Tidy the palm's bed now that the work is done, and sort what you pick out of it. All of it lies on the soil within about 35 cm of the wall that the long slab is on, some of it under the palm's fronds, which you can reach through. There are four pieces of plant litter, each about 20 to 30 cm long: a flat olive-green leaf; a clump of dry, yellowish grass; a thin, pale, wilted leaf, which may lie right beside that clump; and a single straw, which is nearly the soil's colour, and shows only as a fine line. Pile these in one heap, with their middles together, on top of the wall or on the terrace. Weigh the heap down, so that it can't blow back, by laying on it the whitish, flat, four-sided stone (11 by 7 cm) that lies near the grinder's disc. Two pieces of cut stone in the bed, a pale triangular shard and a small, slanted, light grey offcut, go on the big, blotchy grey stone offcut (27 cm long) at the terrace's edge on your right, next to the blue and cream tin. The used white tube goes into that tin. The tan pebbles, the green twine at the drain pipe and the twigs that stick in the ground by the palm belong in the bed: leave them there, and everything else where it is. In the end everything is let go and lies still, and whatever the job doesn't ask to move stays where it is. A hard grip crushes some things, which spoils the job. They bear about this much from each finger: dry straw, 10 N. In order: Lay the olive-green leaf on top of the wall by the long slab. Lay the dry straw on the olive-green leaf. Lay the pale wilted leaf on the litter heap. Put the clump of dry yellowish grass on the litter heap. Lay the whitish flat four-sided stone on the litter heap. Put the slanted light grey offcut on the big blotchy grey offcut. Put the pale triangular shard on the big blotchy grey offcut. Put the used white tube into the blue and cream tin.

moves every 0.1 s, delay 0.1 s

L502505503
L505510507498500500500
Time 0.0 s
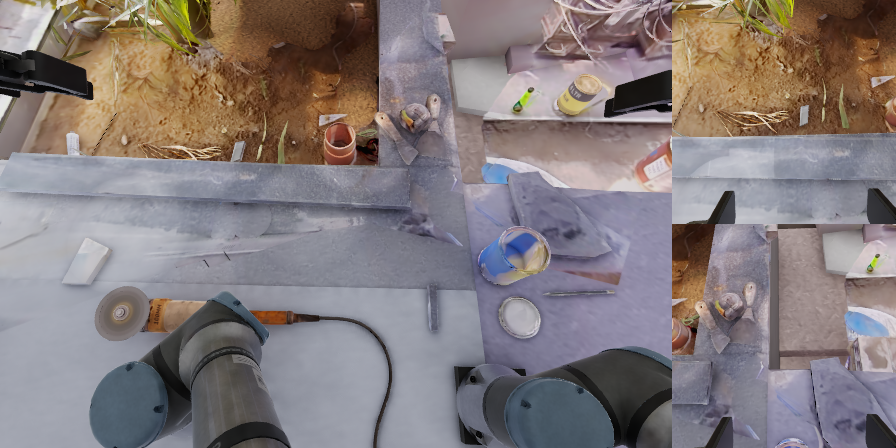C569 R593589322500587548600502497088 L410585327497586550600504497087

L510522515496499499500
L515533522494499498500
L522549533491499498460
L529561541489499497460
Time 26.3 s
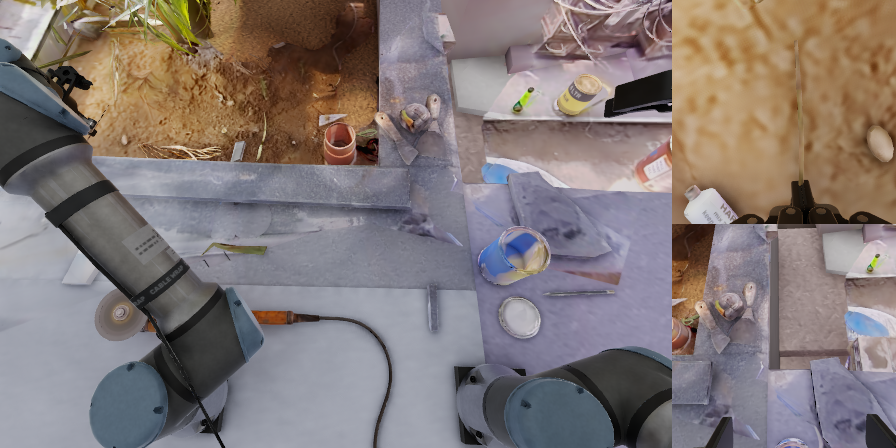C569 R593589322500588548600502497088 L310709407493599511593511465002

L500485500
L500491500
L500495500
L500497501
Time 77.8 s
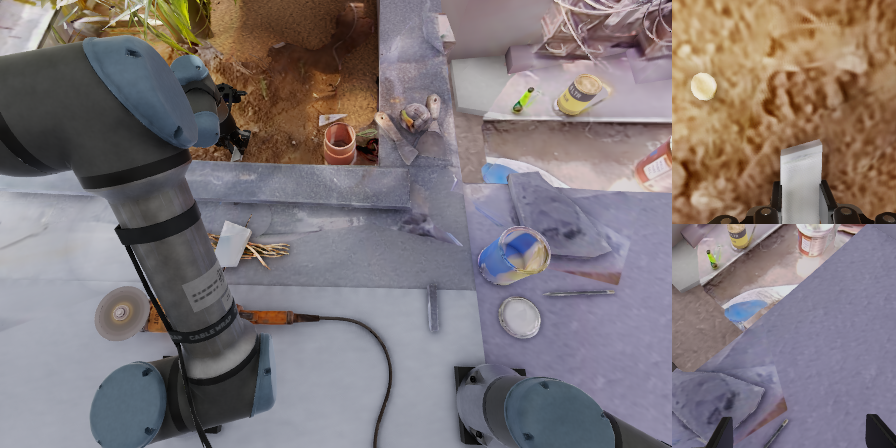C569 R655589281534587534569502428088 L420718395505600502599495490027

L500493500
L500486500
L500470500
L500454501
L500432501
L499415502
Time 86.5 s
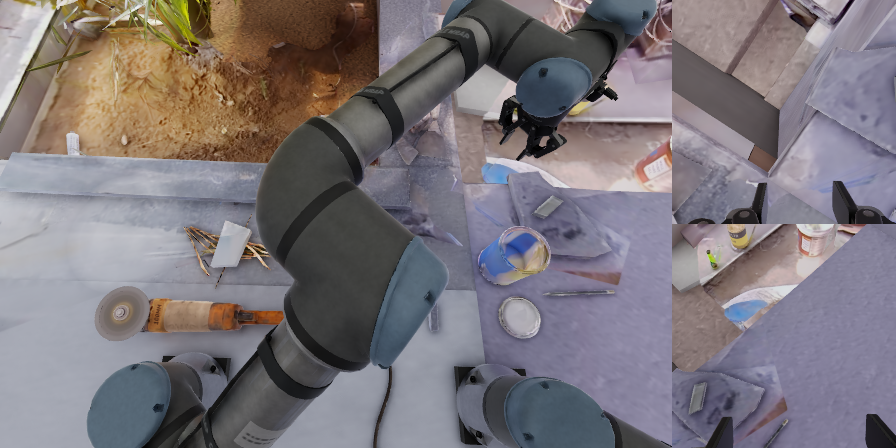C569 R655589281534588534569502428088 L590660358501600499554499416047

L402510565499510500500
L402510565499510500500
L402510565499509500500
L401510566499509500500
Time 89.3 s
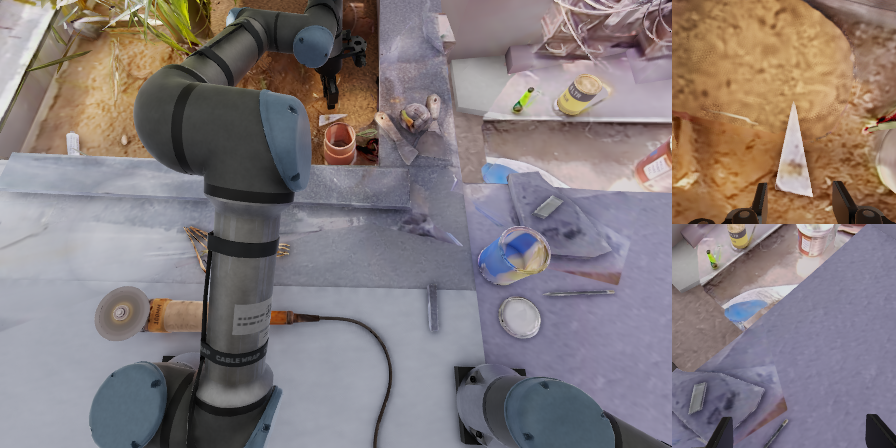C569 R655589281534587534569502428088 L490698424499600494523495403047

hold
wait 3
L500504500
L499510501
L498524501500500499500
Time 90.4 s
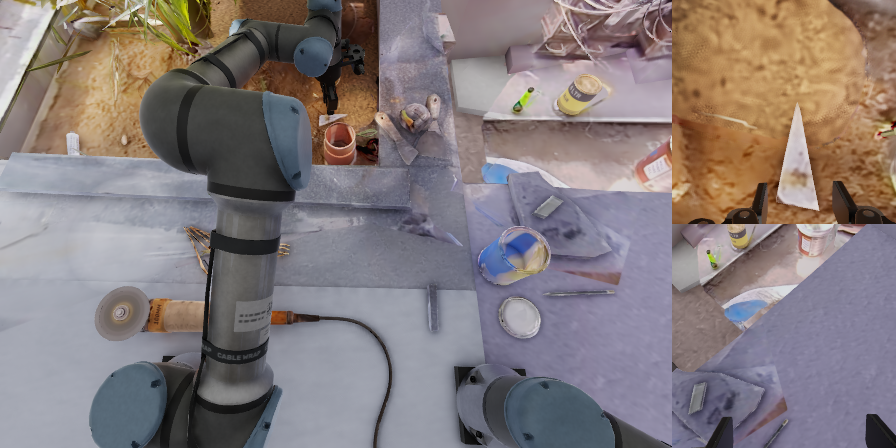C569 R655589281534587534569502428088 L490706424500600494523494403047

L499528498
L499521498
L500517499
L500511499
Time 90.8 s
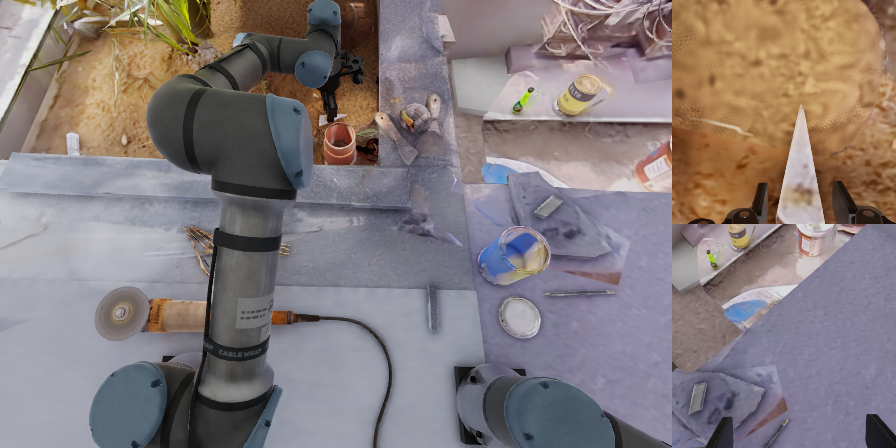C569 R655589281534587534569502428088 L490713424500600494523494403047

L500507499
L500504499
L500503499
L500502499
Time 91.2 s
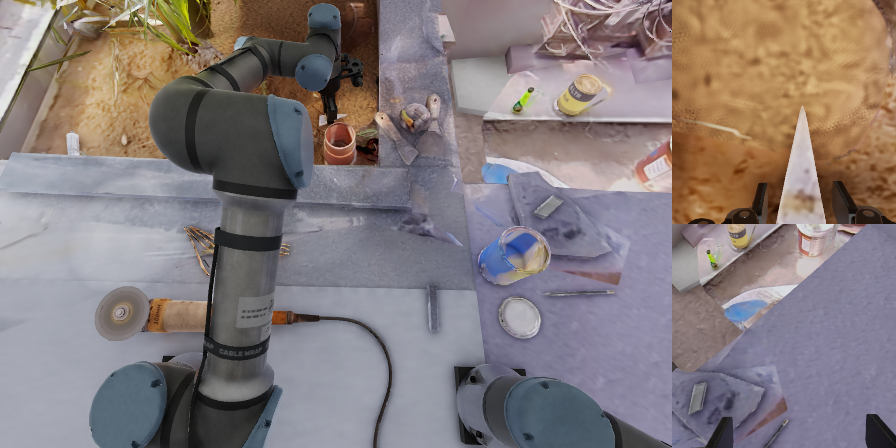C569 R655589281534587534569502428088 L490714424500600494523494403047

hold
hold
hold
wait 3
L500499501500500499460
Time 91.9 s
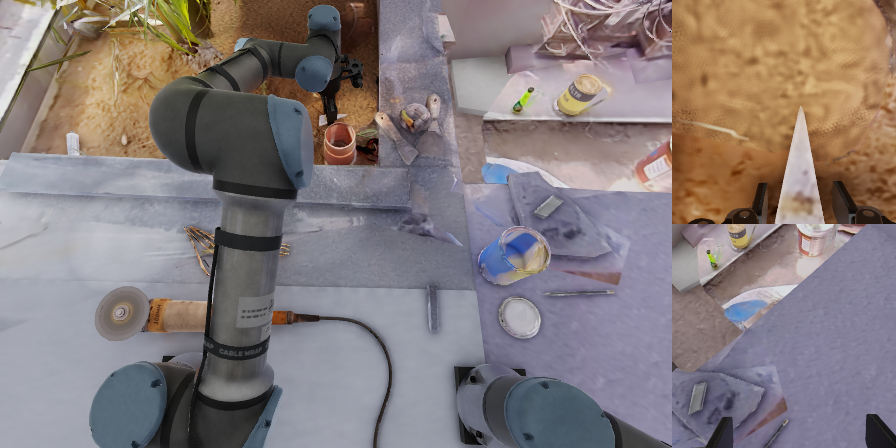C569 R655589281534587534569502428088 L490715424500600494523494403047

L500499501500500499460
L500499501500500499460
hold
L500499500500500500466
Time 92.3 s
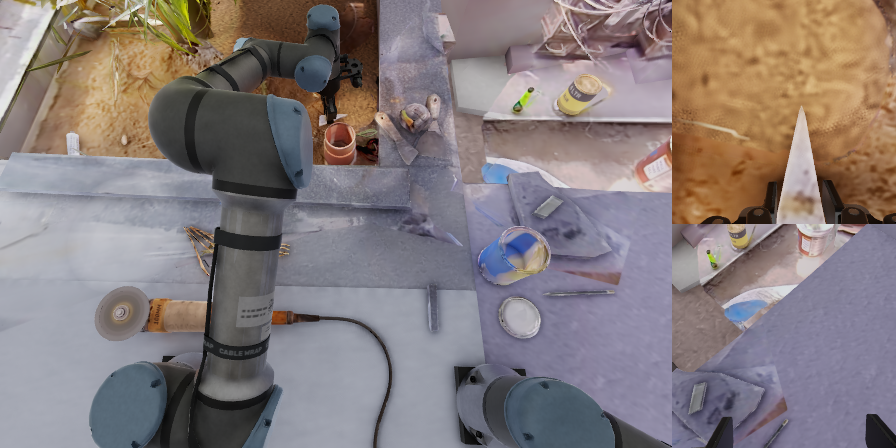C569 R655589281534587534569502428088 L490715424501600494523494403031

L500499500500500500471
L500499500500500500471
L500499500500500500471
L500492500
L500486500
L500469500
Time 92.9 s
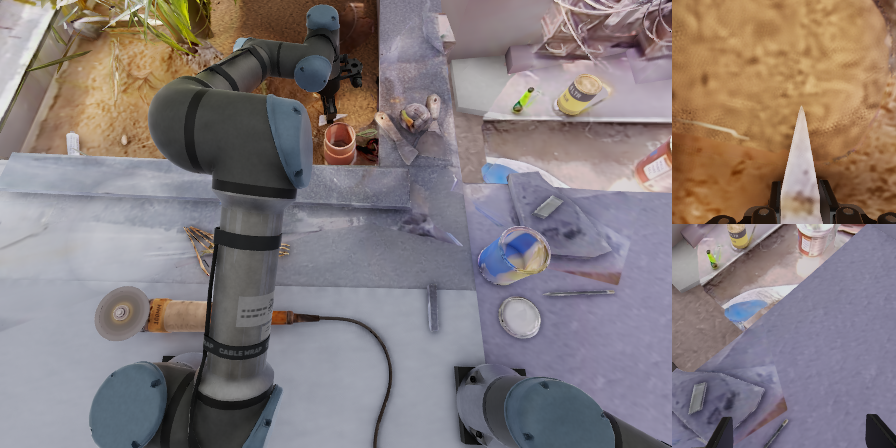C569 R655589281534587534569502428088 L490715424501600493523493403029

L500453501
L500431501
L500414501
L501399500
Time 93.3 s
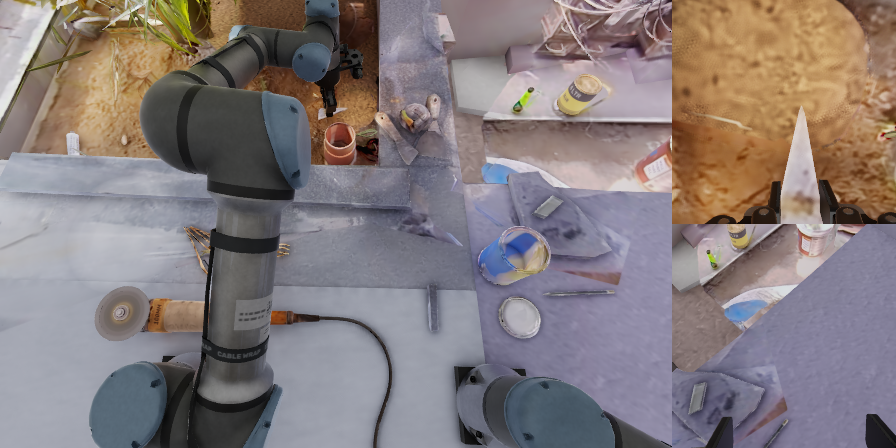C569 R655589281534587534569502428088 L490705424501600493523493403029

L503389499
L515388489
L527390479
L548410463501501500490
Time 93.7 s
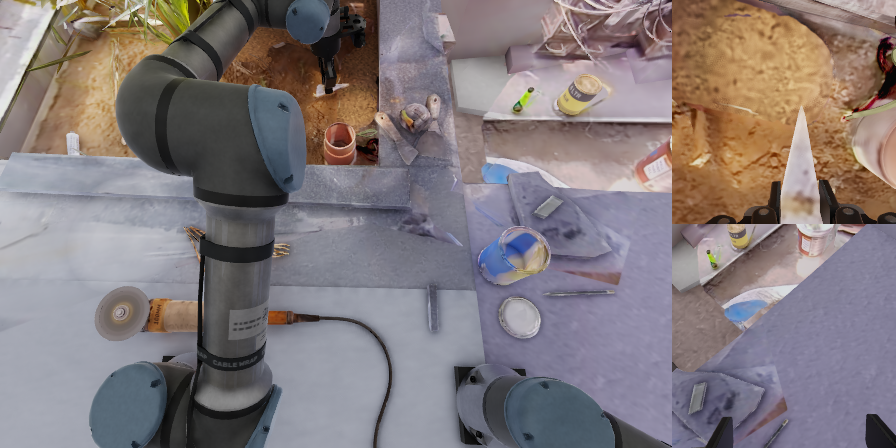C569 R655589281534587534569502428088 L491680423501600493523493403029

L565429449501502500490
L578453439502503500490
L587472431502504500490
L591486427501504500490
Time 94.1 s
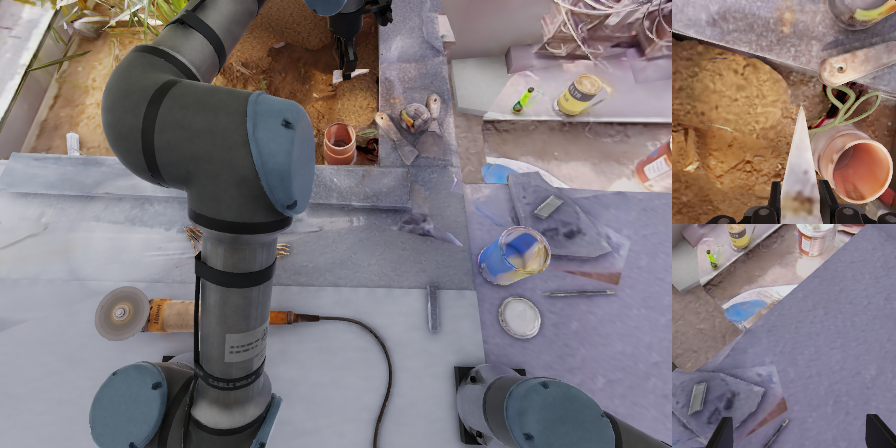C569 R655589281534588534569502428088 L505662413501600494522494403029

L594493426501504500490
L595496425501503500490
L595498425501503500490
L595498425502503500490
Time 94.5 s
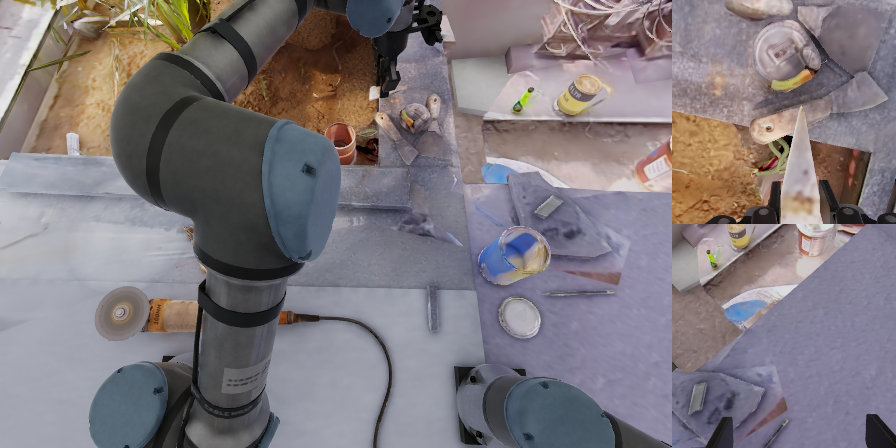C569 R655589281534588534569502428088 L524660398500600495519495402029

L595499424502503500490
L595499424502503500490
L595499424502504500490
L595499424501504500490
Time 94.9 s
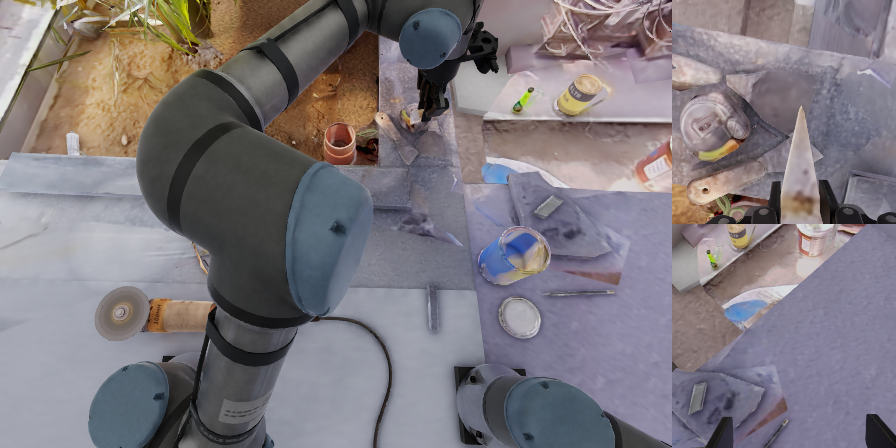C569 R655589281534588534569502428088 L550659378500600496516496401029

L596499425501504500490
L595502425501503500490
L595502425501503500490
L595502425501503500490
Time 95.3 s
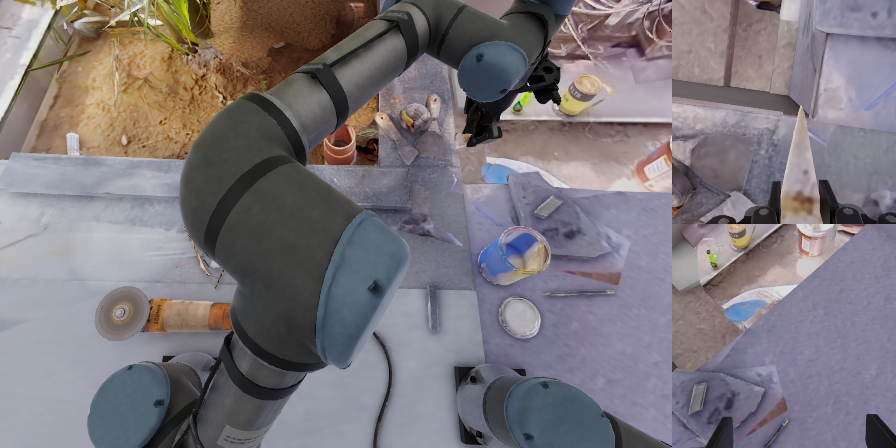C569 R655589281534588534569502428088 L571659362500600497513497401029

L595502424501503500490
L595502424501503501490
L595502424501503501490
L595505424502504500490
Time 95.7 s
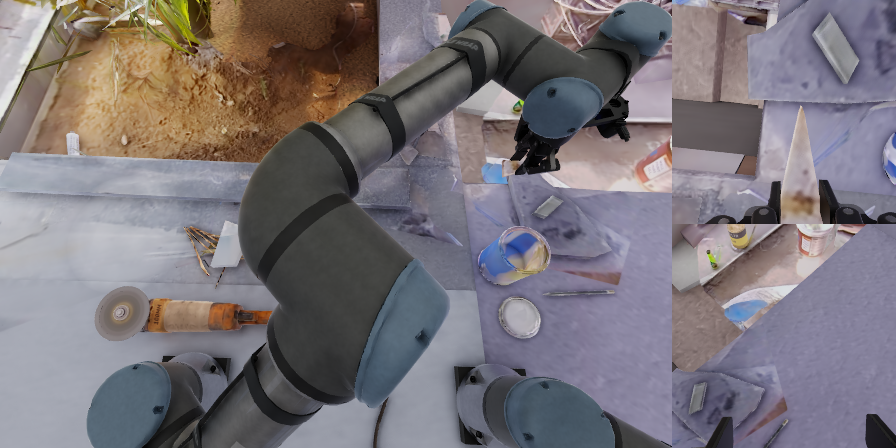C569 R655589281534588534569502428088 L597659342500600498510498401029

L595509425502504498490
L584525432503503497490
L574539440503503496490
L552554457502502498490
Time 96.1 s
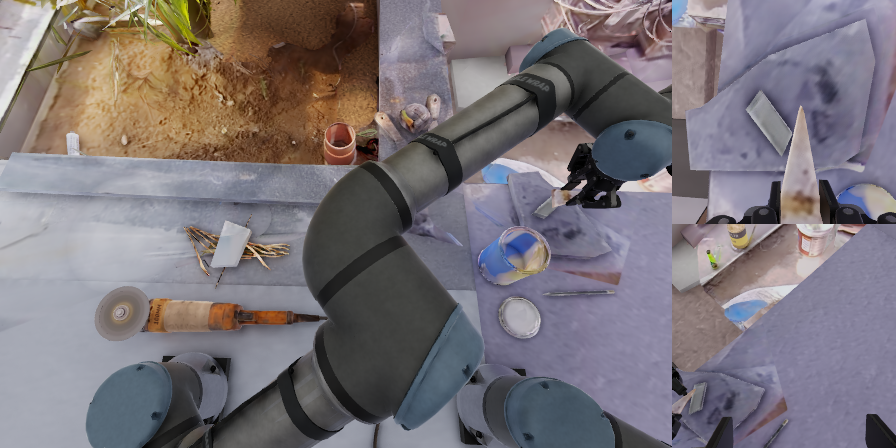C569 R655589281534588534569502428088 L619661325501600500507500400029

L534564472500501500490
L519562484
L509556492499500502490
L504545496
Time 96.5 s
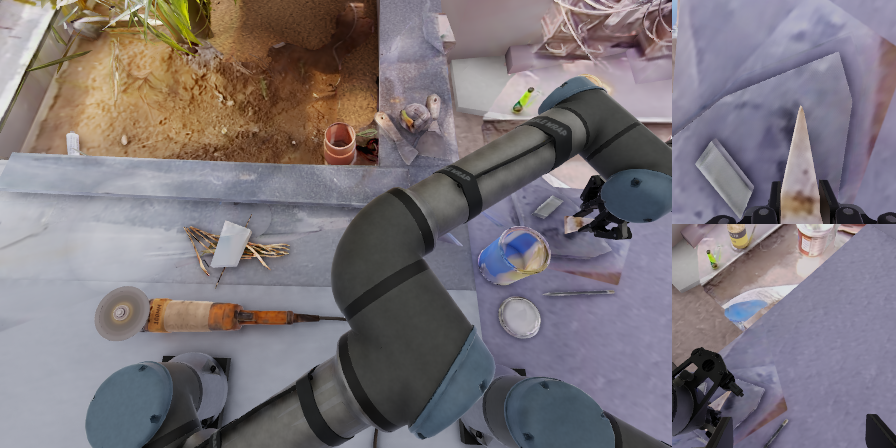C569 R655589281534588534569502428088 L629674317502600501506501400029

L501536497499500503490
L500528498
L500522499
L500514499
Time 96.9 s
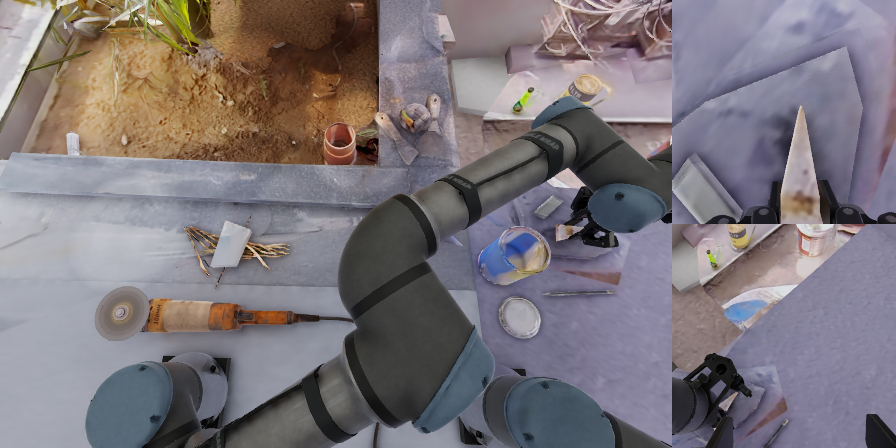C569 R655589281534588534569502428088 L630683316501600500506500400029

L500509499
L501506499
L501504500
L501503500
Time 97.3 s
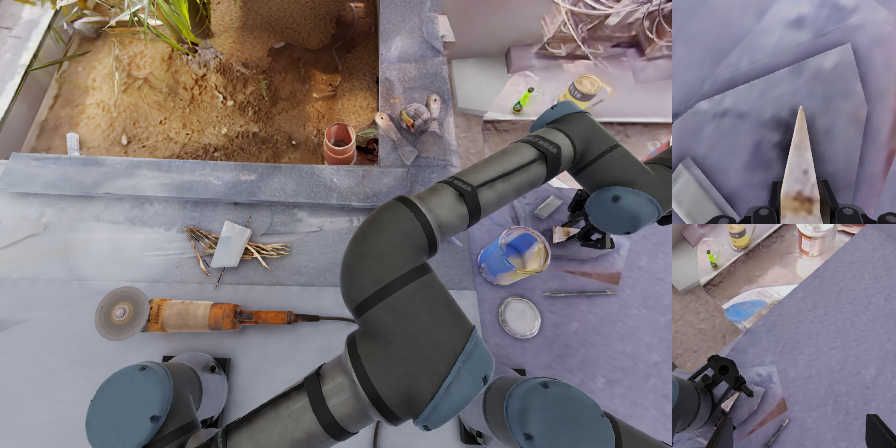C569 R655589281534588534569502428088 L630685316500600500506500400029

L500502500
hold
hold
hold
L500500500500500500519
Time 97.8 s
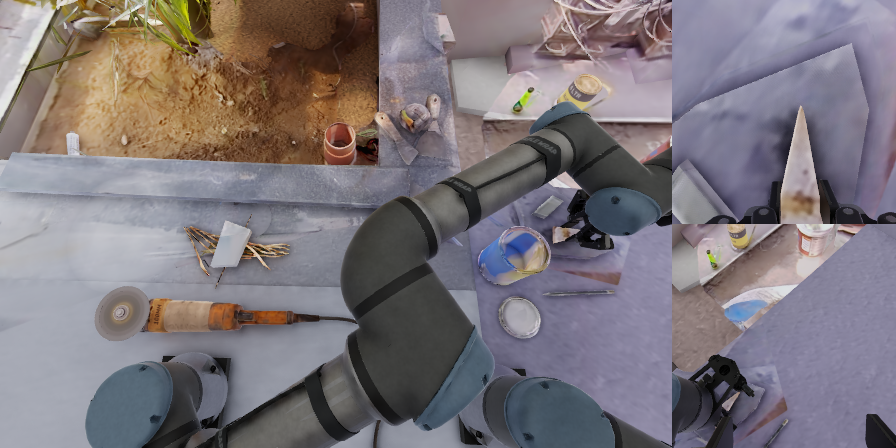C569 R655589281534588534569502428088 L630686316500600500506500400029

L500500500500500500519
L500499500500500500519
L500499500500500500519
L500499500500500500516
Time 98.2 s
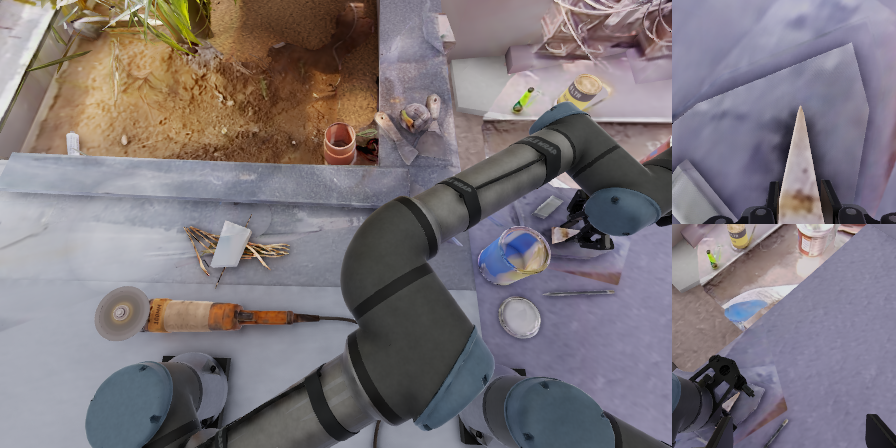C569 R655589281534588534569502428088 L630686316500600500506500400039

hold
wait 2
L500491500
L500483500500500499500
L497463501501500498500
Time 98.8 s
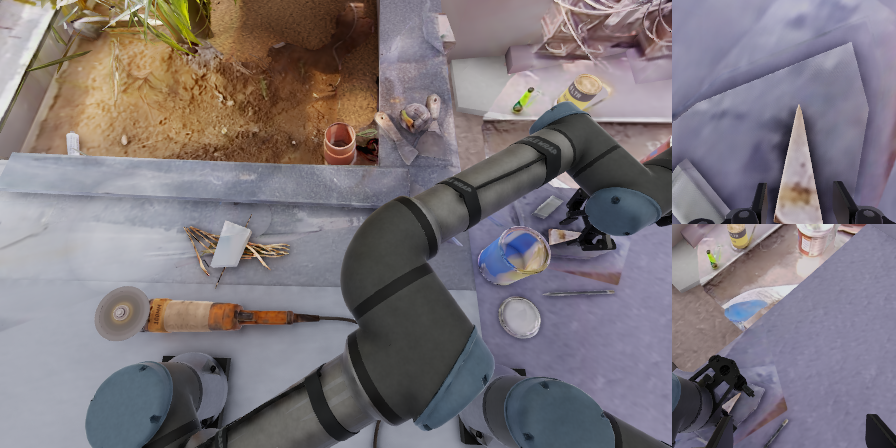C569 R655589281534588534569502428088 L630686316500600500506500400048

L493444502
L466432510501504498508
L439428517500508500508
L407445525500512500508
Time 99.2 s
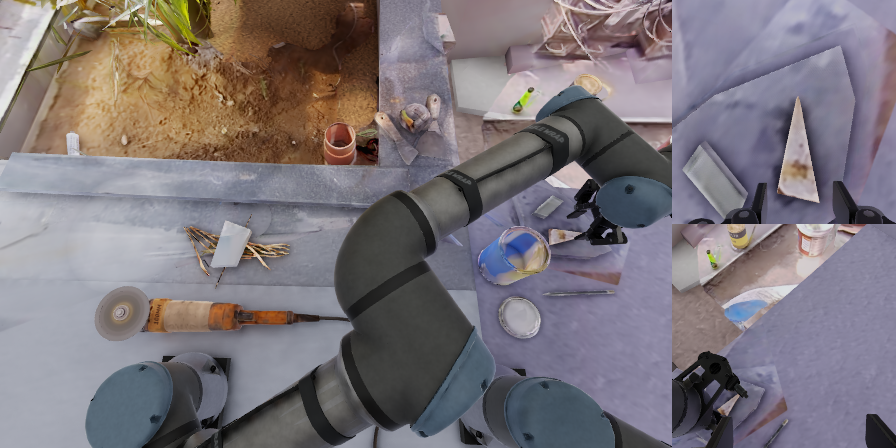C569 R655589281534588534569502428088 L627675317501600500505500400048

L384463531500515500508
L367482535500516500500
L357494536500517499500
L352501537500518499500
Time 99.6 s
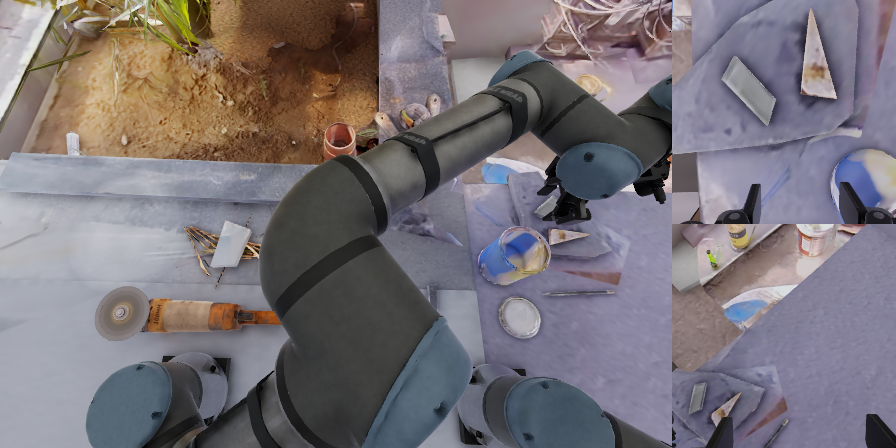C569 R655589281534588534569502428088 L606664323500600500495500400056

L350505537500518499500
L350506537500518499500
L350507537500518499500
L350507537500518499500
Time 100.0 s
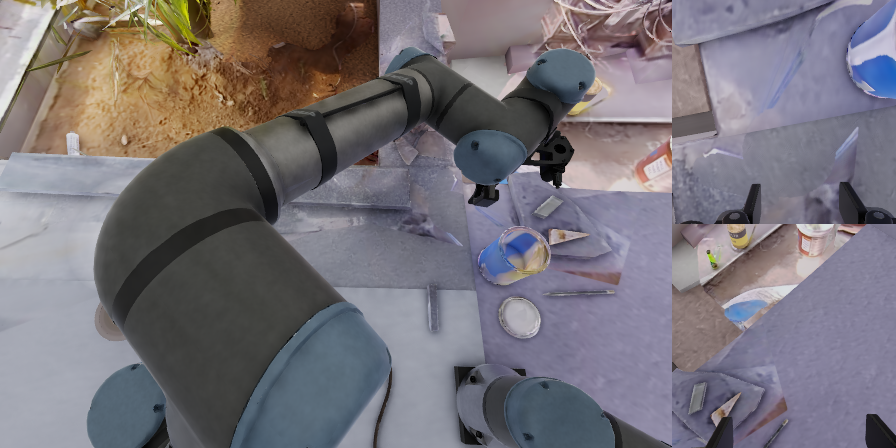C569 R655589281534588534569502428088 L571665333501600500481500402056

L351507537500518498500
L351507537500518498500
L351507537500518498500
L351507537500519499500
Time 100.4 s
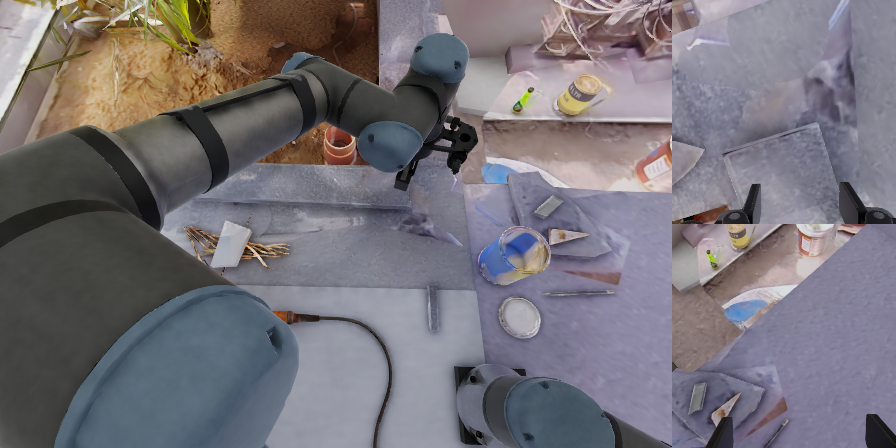C569 R655589281534588534569502428088 L530667343502600499464500407056

L351507537501519499500
L351507537501519499500
L351507537501518499500
L351507537500518499500
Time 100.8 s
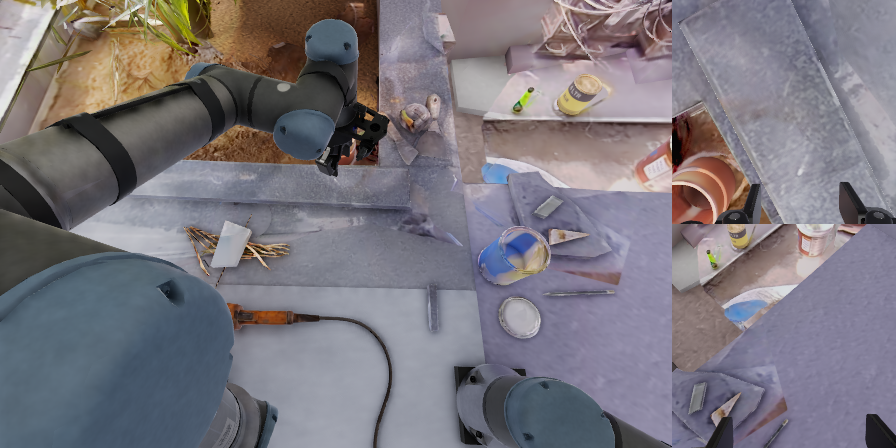C569 R655589281534588534569502428088 L494668353503600499450501413056

L351507537500518499500
L351507537500518499500
L351507537500518498500
L351507538501518498500
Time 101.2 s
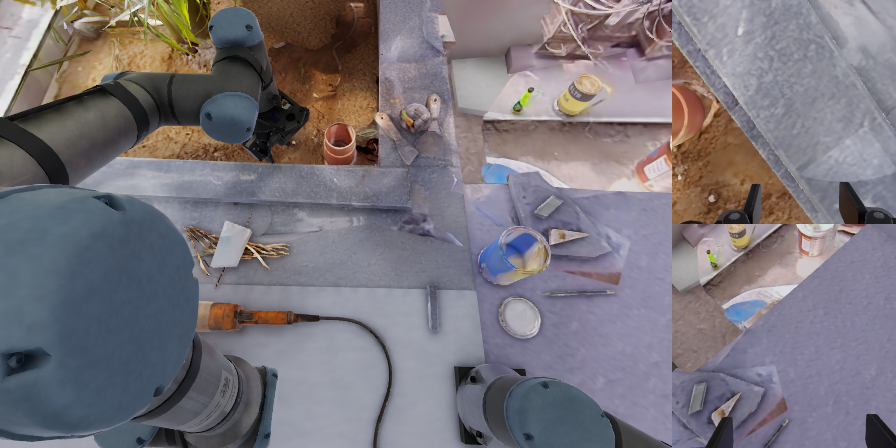C569 R655589281534588534569502428088 L463670361503600499439501421056

L351508538500518498500
L350508538500518499500
L350508538500519499500
L350508538500519499500
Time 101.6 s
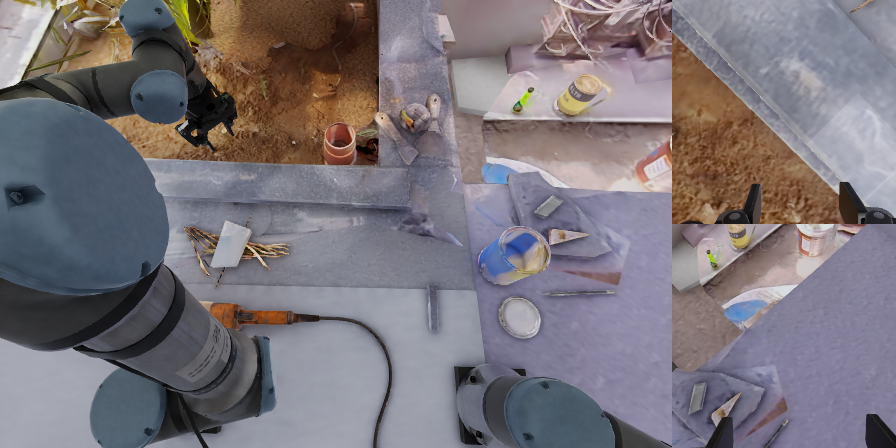C569 R655589281534588534569502428088 L422672372504600499427502432056

L349509538500519499500
L349509538501518499500
L349509538501518499500
L349509538501518499500
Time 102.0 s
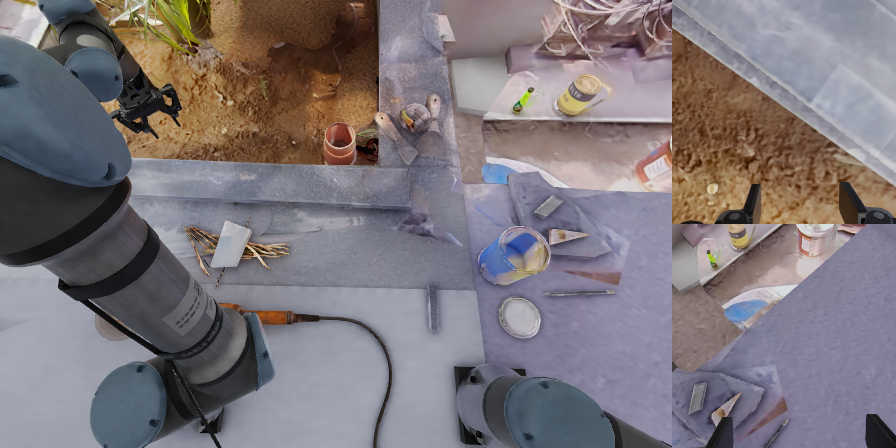C569 R655589281534588534569502428088 L386673381505600498417503445056

L350509538500518499500
L350510537500518499500
L350512537500517499500
L352519537500517499500
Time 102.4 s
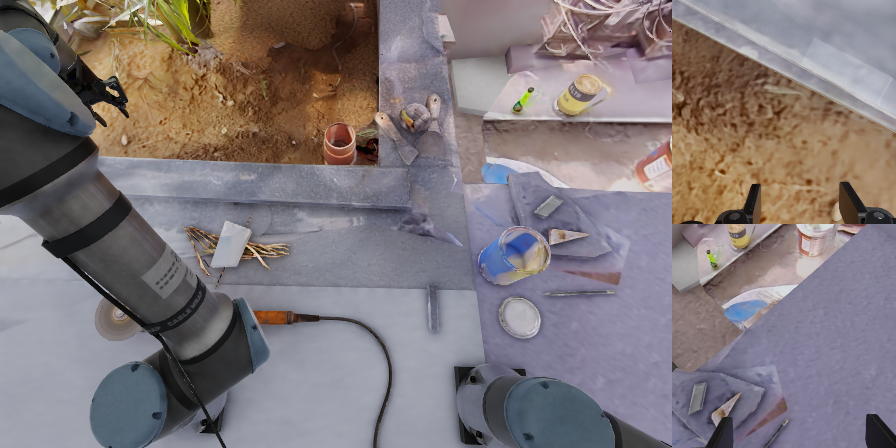C569 R655589281534588534569502428088 L350675391505600498410504458056

L354526536500518499500
L365536533500514499500
L376544530500511499500
L398547524500507500500
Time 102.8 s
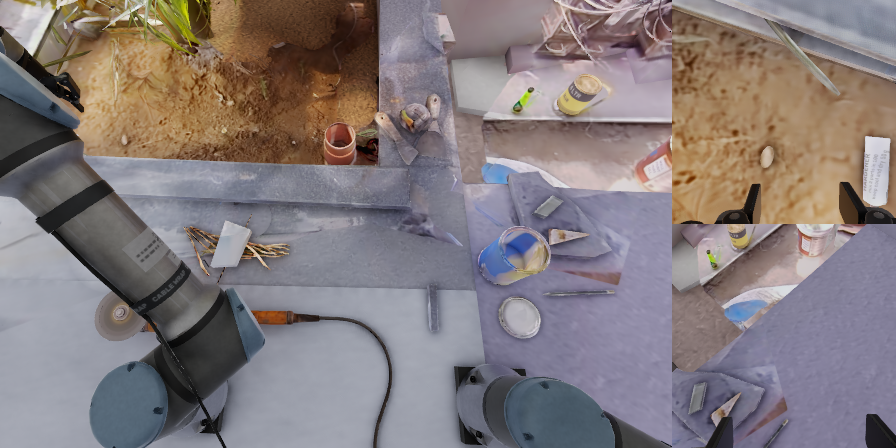C569 R655589281534588534569502428088 L315681400506600497405505471056

L417548519500504500500
L439542513
L455535509
L469526506
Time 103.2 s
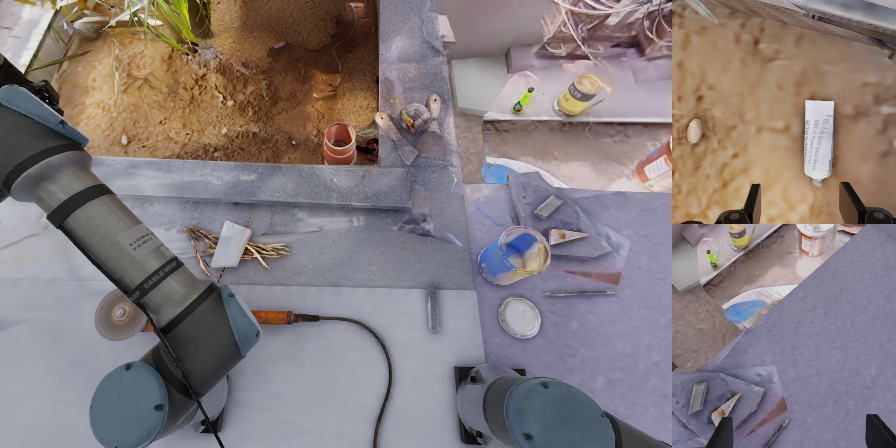C569 R655589281534588534569502428088 L295690405506600497403505475056

L479519504
L487513502
L492508501
L496505500
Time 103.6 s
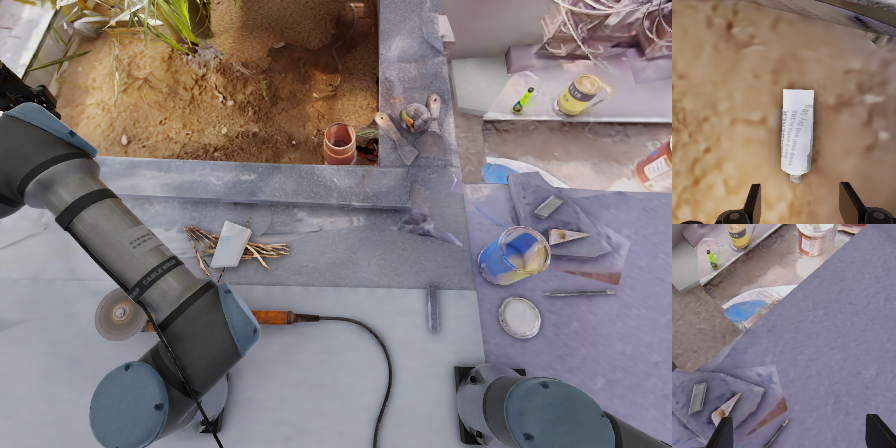C569 R655589281534588534569502428088 L288696407506600497403505475056

L498503500
L499502499
L499502499
L499502499
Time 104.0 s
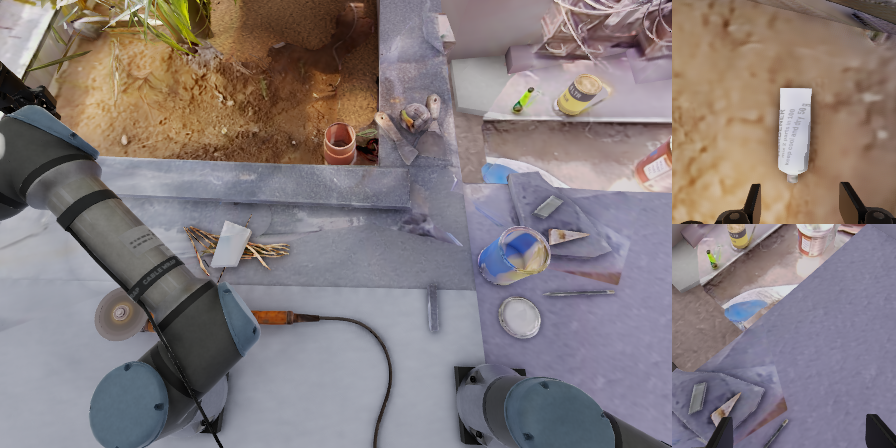C569 R655589281534588534569502428088 L287697407506600497403505475056

hold
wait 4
L501505501
L501510501
L502523502499502499500
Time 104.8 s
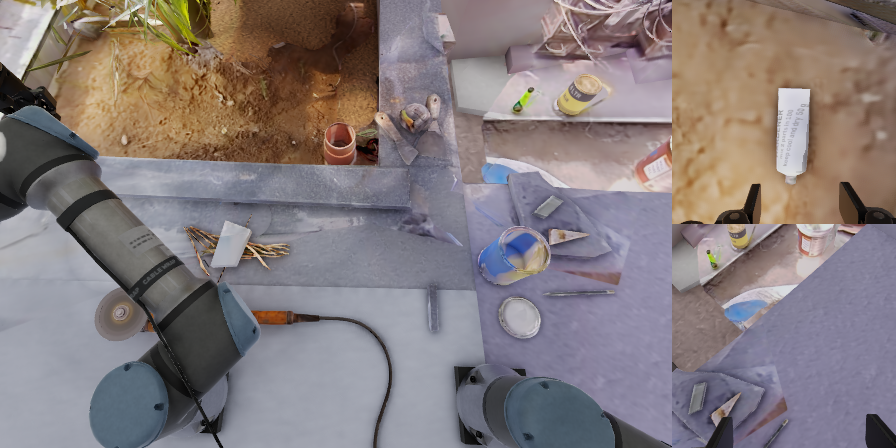C569 R655589281534588534569502428088 L287697407506600497403505475056

L503534503499503499500
L504543504499504499500
L504547505499505500500
L504544504499504500500
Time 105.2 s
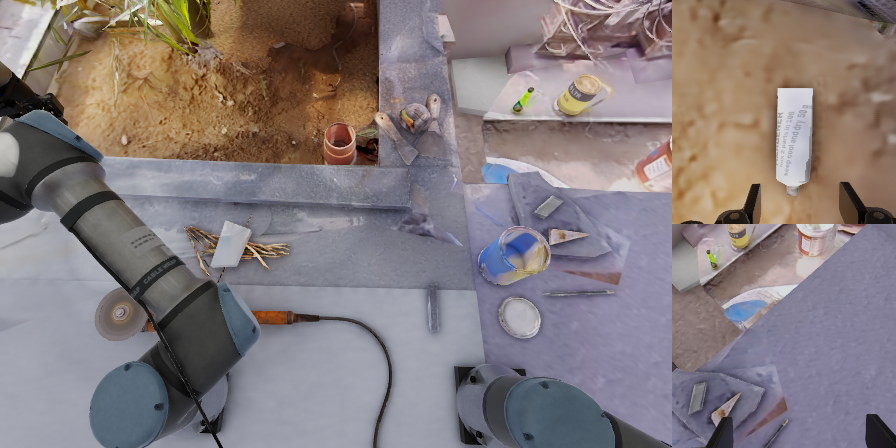C569 R655589281534588534569502428088 L287703407506600496403505476056

L503540503
L503531502
L502524502
L502518501
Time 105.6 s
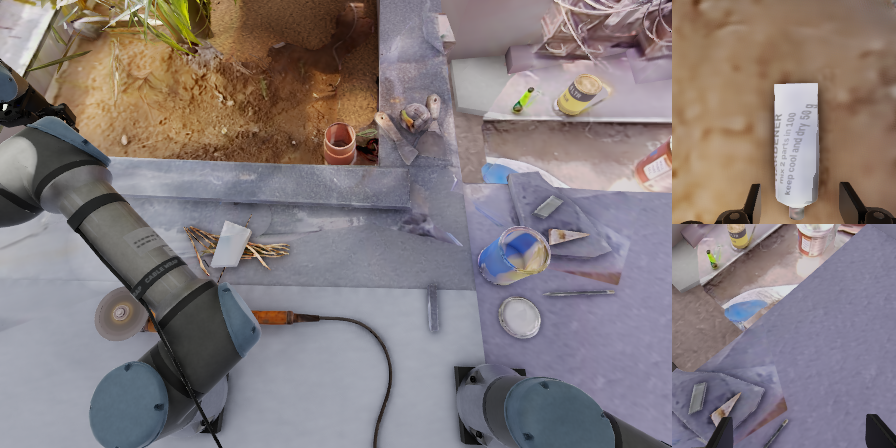C569 R655589281534588534569502428088 L288715408506600495402505479056

L502514501
L502509501
L502506501
L501503500
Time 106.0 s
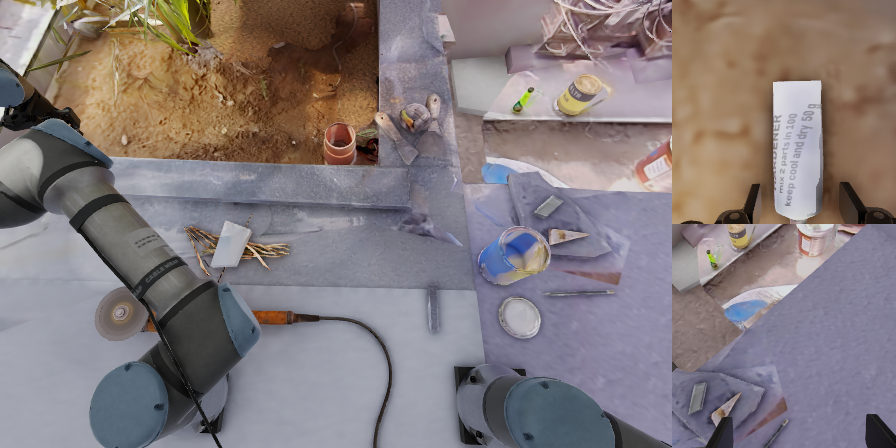C569 R655589281534588534569502428088 L288718408506600495402505480056

L501502500
hold
hold
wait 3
L501499501500500500460
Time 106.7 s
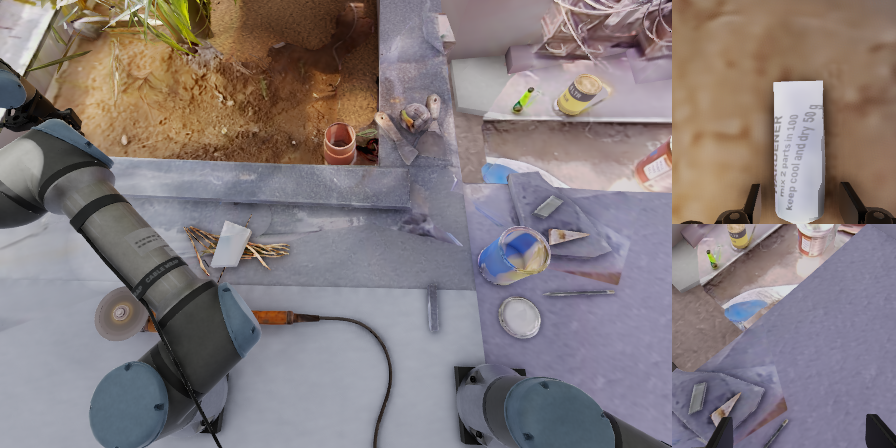C569 R655589281534588534569502428088 L288719408506600495402505480056

L500499501500500500460
L500499500500500500460
hold
L500499500500500500460
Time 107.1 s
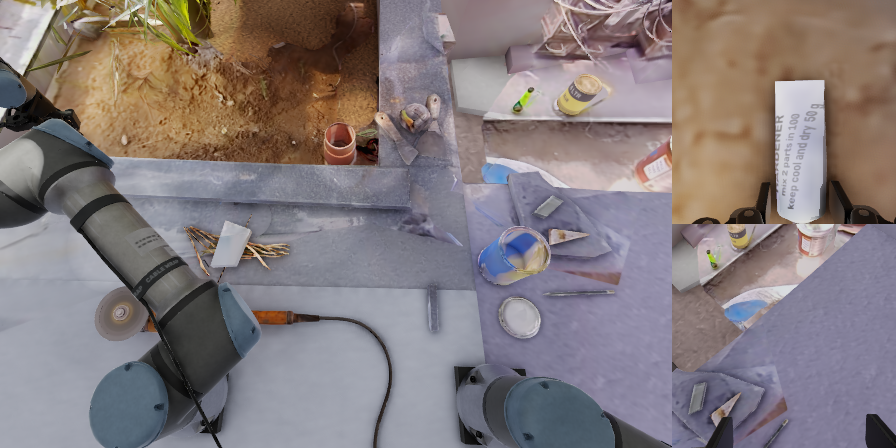C569 R655589281534588534569502428088 L288719408506600495402505480037

L500499500500500500469
L500499500500500500469
L500499500500500500469
L499491500
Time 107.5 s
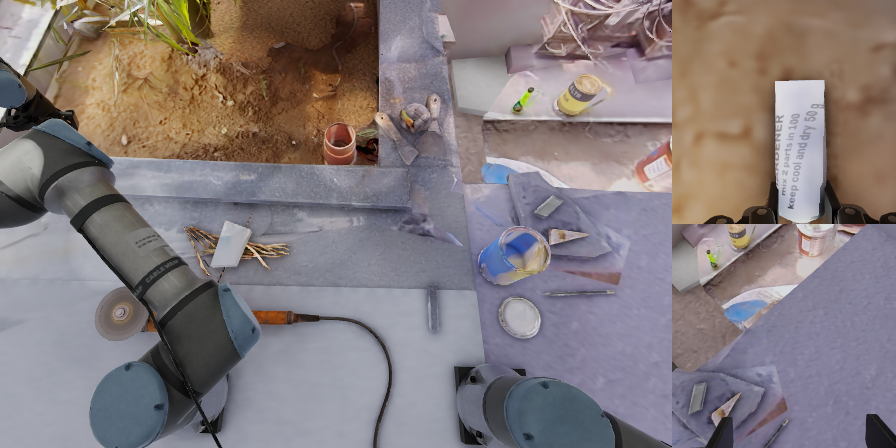C569 R655589281534588534569502428088 L288719408507600495402505480031

L499483500
L499461500501500501490
L499441501502500501490
L501413500503500502490
L504393499504500503490
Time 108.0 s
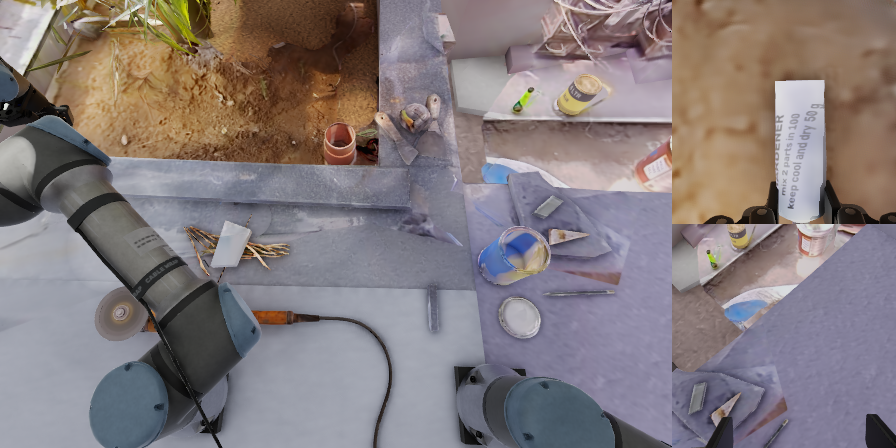C569 R655589281534588534569502428088 L288714408506600495402505480031

L520379493502501500490
L536371486500502498490
L566384476503509494490
L591399468506516491490
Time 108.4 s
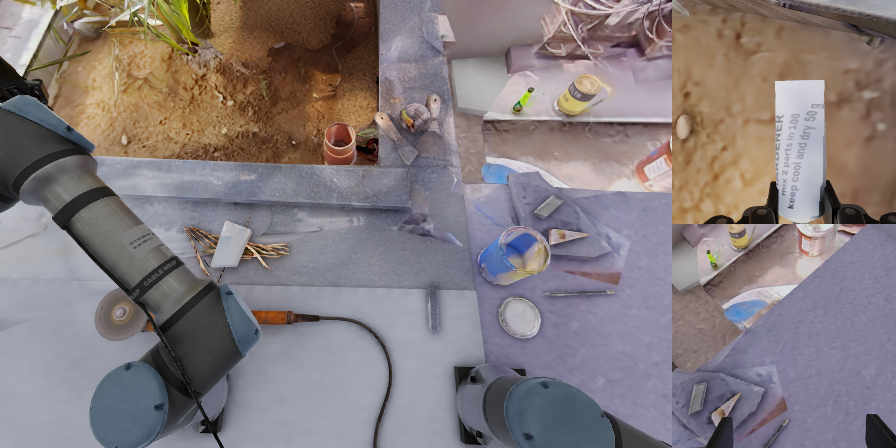C569 R655589281534588534569502428088 L290688407505600497402504480031

L613426460509521490490
L628448454511524490490
L637465450512525490490
L642476448513525490490
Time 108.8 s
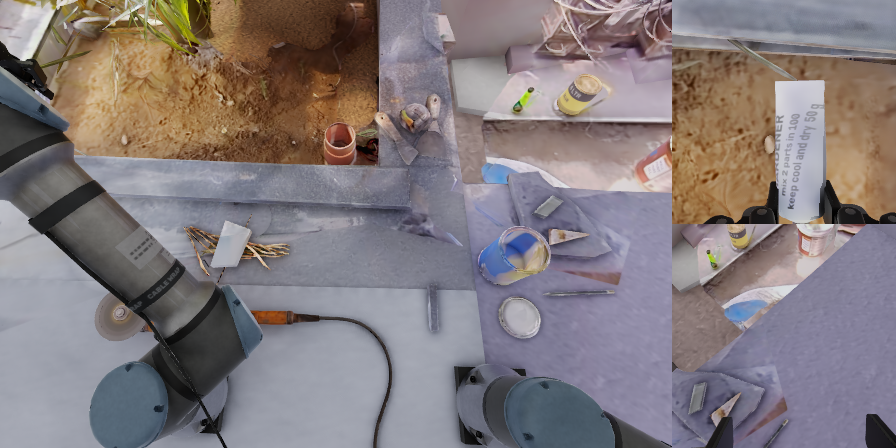C569 R655589281534588534569502428088 L312665400512599500401512494031

L644481447513525489490
L645484447513525489490
L645485447513525489490
L645485447513525490490
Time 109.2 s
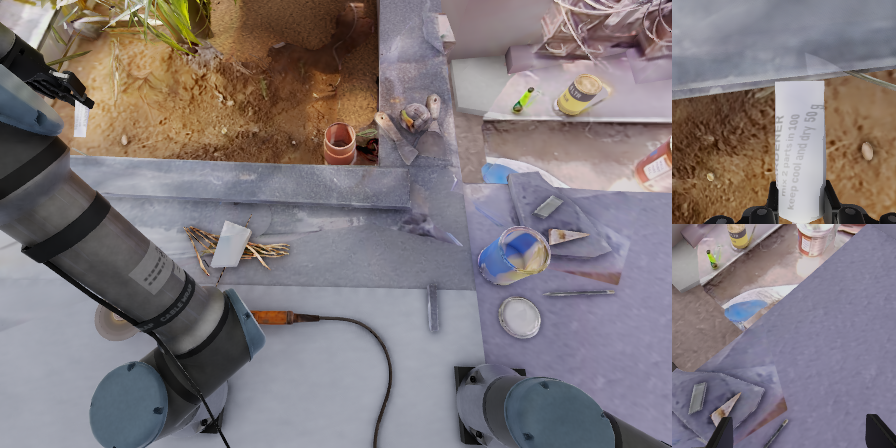C569 R655589281534588534569502428088 L351659387523597508404521519031

L645486447513525490490
L645486447513525490490
L644486447513525490490
L644486446512525489490
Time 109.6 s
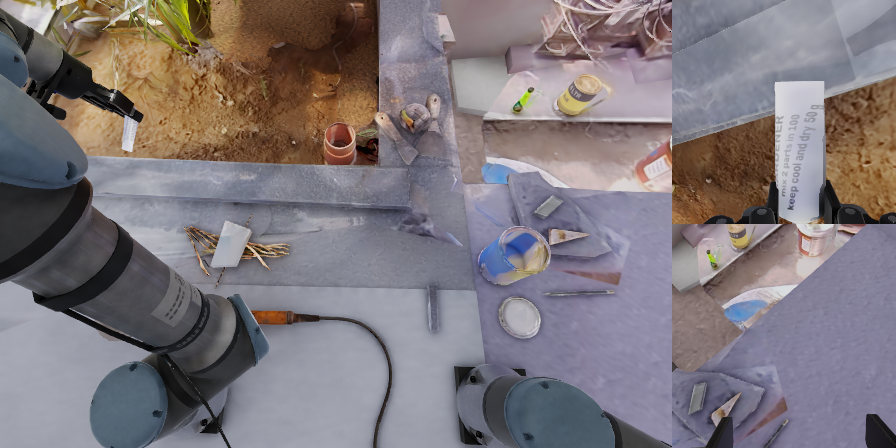C569 R655589281534588534569502428088 L386655375534593512413526541031

L644486446512525489490
L644486446512525489490
L644485446513525489490
L643485446513525489490
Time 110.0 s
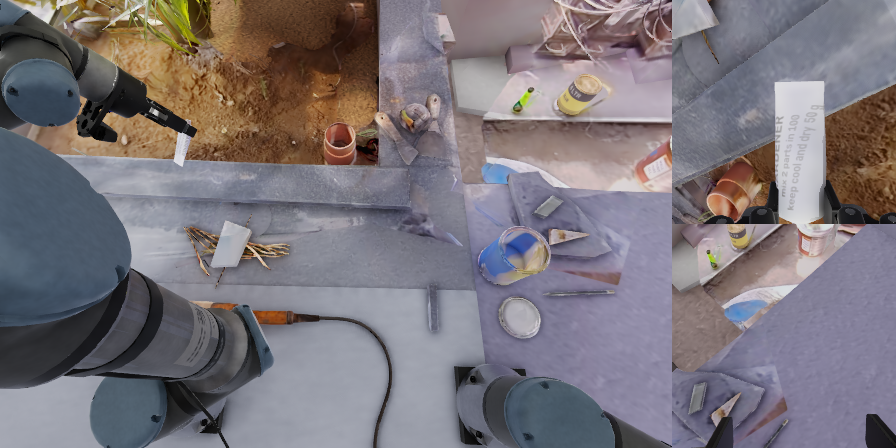C569 R655589281534588534569502428088 L421652362544589513426528561031

L643485446513524489490
L643485446513524490490
L643486446512524490490
L643486445512525490490
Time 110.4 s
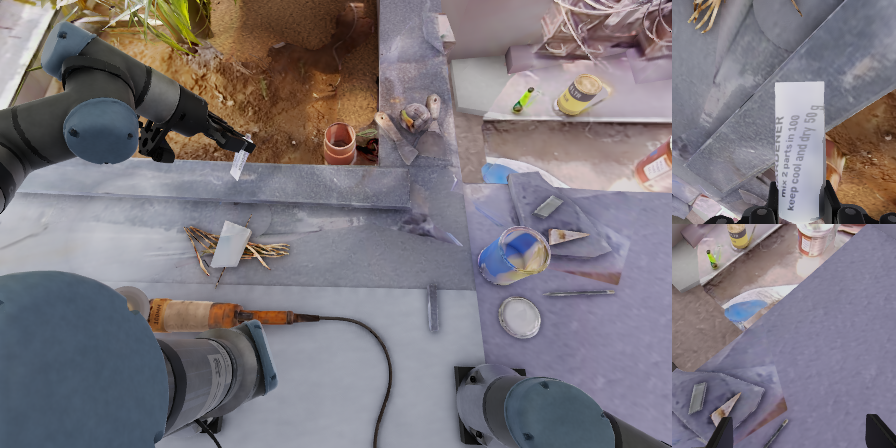C569 R655589281534588534569502428088 L456648350555583512443526577031

L643485445512525489490
L643485445512525489490
L643485444512525489490
L643485444512525489490
